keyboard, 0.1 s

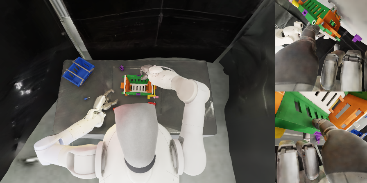R 27 1123 498, -27 96 -12, -4 -13 -99, 16, tips -45 -81 196, -43 -105 195, -25 -77 96, -5 -80 91, 13 -87 82. L -171 1129 341, 78 46 43, -45 -7 89, 58, tips -52 63 198, -51 132 199, -25 77 98, -4 79 93, 14 85 83. Camera 1210, 0 95 32, 100 0 0

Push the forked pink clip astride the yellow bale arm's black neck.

R> x16 L> z3
